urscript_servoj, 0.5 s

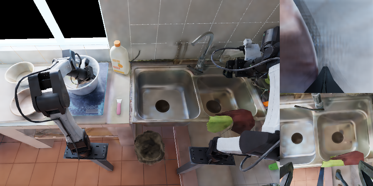R joints -13 77 98 -84 -6 -12, 276 -354 489, 48 0 -88, 1 -100 1, 98. L joints 14 104 71 -41 32 -6, 392 318 264, 36 -46 -81, 17 -83 54, 0. Camera -157 31 1011, 52 2 -85, 4 -100 -1
servoj([-0.2209, 1.3408, 1.7179, -1.4607, -0.1021, -0.2018]) # right
rq_move(0) # right
servoj([0.2515, 1.8167, 1.2358, -0.7094, 0.5625, -0.1058]) # left
rq_move(255) # left

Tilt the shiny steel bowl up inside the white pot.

servoj([0.2556, 1.8626, 1.2310, -0.7421, 0.5851, -0.0844]) # left
